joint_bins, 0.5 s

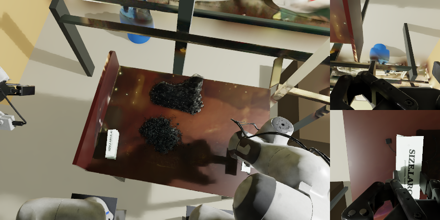R joints -20 -3 -6 -162 -8 153 -13, 301 -399 67, -12 1 -99, 12 99 -1, 36. L joints 3 -49 27 -147 8 128 22, 374 455 425, 48 -1 -88, 0 100 -1, 88. Camera 62 -39 1163, 36 2 -93, 10 -99 2

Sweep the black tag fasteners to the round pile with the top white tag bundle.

118 131 117 132 126 128 118 1 128 128 128 128 128 128 128 255
